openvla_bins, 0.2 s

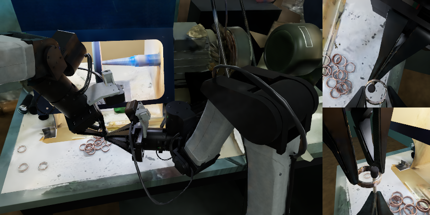R -129 75 573, -100 -3 6, 7 -60 80, 2. L -147 51 546, 36 58 73, 48 55 -68, 22. Camera 564, 7 -73 -68

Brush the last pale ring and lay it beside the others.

132 131 123 127 117 121 0 129 128 128 127 129 128 0
